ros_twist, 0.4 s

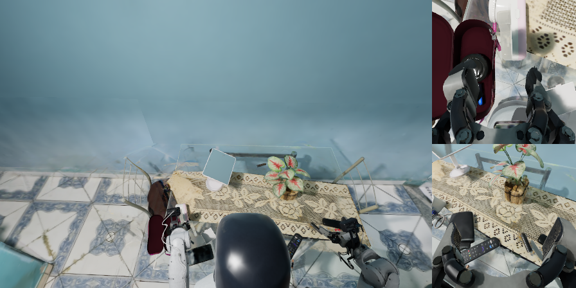R 354 -456 283, 90 35 -26, 35 -94 -3, 120. L 436 275 95, 64 15 -75, 23 -97 0, 65. Camera -49 47 1281, 68 1 -74, -1 -100 -3

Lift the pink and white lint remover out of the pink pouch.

right_twist: {linear: {x: 0.000, y: 0.000, z: 0.000}, angular: {x: 0.00, y: 0.00, z: 0.00}}
right_gripper: {position: 0.120}
left_twist: {linear: {x: 0.033, y: -0.011, z: -0.010}, angular: {x: 0.00, y: 0.03, z: 0.01}}
left_gripper: {position: 0.064}
